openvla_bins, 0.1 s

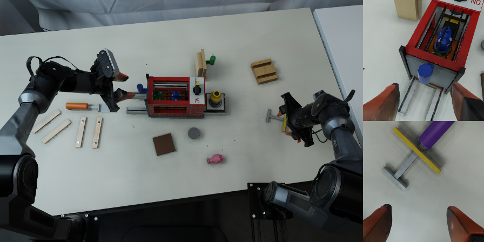R 331 7 822, -7 16 99, 39 92 -12, 51. L -162 -102 773, 65 -1 76, 37 88 -30, 50. Camera 869, 2 -33 -94

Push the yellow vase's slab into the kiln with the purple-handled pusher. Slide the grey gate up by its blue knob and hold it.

135 127 130 124 130 141 129 128 128 128 128 128 128 129
